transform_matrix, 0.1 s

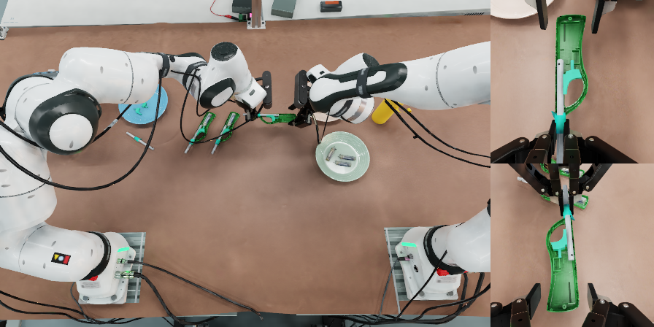R 467 -114 95, 4 50 -87, 100 -9 -1, 61. L 480 21 88, -1 -24 -97, -100 2 0, 12. Camera -40 44 1050, 33 1 -95, -2 -100 -2
right matrix: 0.086 0.996 0.038 0.467 0.862 -0.094 0.499 -0.114 0.500 -0.010 -0.866 0.095; gripper: 0.061
left matrix: -0.015 -1.000 -0.006 0.480 -0.971 0.016 -0.239 0.021 0.239 0.002 -0.971 0.088; gripper: 0.012

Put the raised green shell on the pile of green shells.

right matrix: 0.069 0.997 0.038 0.467 0.851 -0.079 0.519 -0.105 0.520 -0.003 -0.854 0.090; gripper: 0.062
left matrix: -0.016 -1.000 -0.005 0.479 -0.971 0.017 -0.238 0.021 0.239 0.001 -0.971 0.088; gripper: 0.000
